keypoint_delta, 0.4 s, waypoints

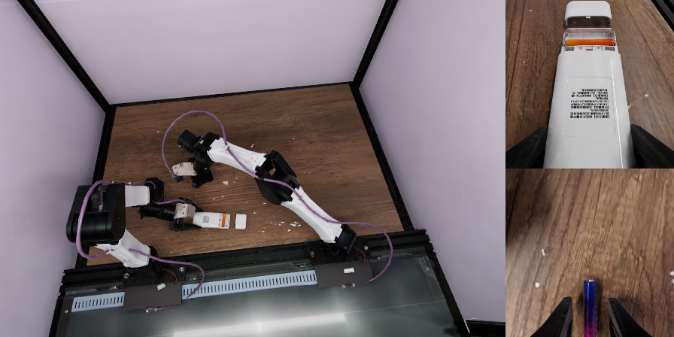R -236 895 429, -38 91 -14, -36 0 93, 25. L -216 907 288, 83 56 -5, -6 1 -100, 53. Camera 921, -2 88 48, 100 2 0

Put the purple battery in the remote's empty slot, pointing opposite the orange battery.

R497514501500499501505501494 L500501500499505539494506456
